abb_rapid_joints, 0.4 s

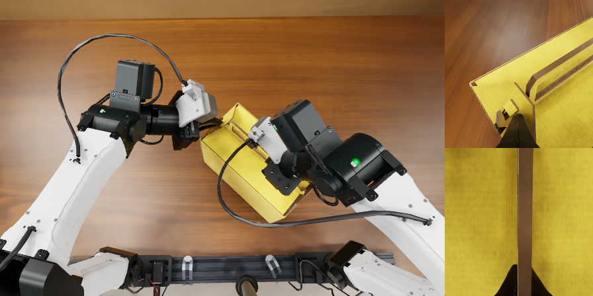R joints 36 72 68 -66 -3 -9, 213 -80 202, 24 24 -94, 71 -71 0, 6. L joints -12 85 63 -34 53 50, 301 37 222, 14 -86 -49, -99 -16 -1, 0. Camera 61 29 791, 31 -1 -95, -2 -100 0
T_ROB_R: MoveAbsJ [35.5,72.4,68.4,-65.5,-2.6,-9.3], vmax, fine, tool0;
T_ROB_R: g_MoveTo 5.8;
T_ROB_L: MoveAbsJ [-12.2,84.8,62.8,-33.7,52.8,49.6], vmax, fine, tool0;
T_ROB_L: g_MoveTo 0.0;

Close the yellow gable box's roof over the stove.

T_ROB_R: MoveAbsJ [35.8,72.4,68.6,-65.3,-2.3,-9.1], vmax, fine, tool0;
T_ROB_R: g_MoveTo 23.7;
T_ROB_L: MoveAbsJ [-13.2,84.2,61.5,-32.6,51.6,47.0], vmax, fine, tool0;
